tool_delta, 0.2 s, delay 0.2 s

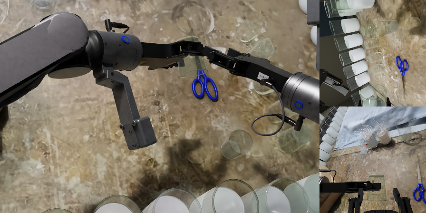R 238 605 352, -55 55 62, 82 49 29, 60. L 192 660 370, 82 49 30, -52 85 4, 46. Camera 864, 19 91 37, 98 -21 0

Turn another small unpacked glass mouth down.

R501499500500500500501 L497501499499501603454
